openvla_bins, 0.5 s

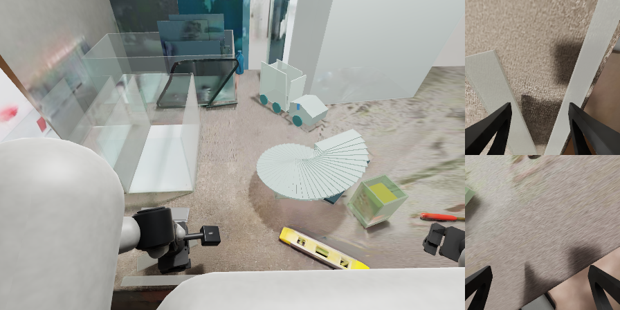R 505 228 535, 24 38 89, 85 37 -39, 89. L -136 266 592, 2 69 72, 21 70 -68, 53. Base. Camera 650, -2 -70 -71

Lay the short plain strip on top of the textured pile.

128 128 128 128 128 128 253 106 114 144 127 108 106 154 128 128 128
